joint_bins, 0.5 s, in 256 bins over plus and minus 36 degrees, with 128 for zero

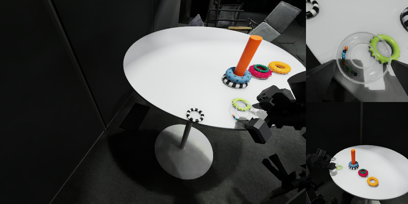R joints 19 110 45 17 11 -3, 417 112 24, 69 5 -72, 25 -95 18, 86. Camera 275 527 407, 63 -29 -72, -43 -90 -1

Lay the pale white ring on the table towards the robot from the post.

128 128 129 127 128 128 208
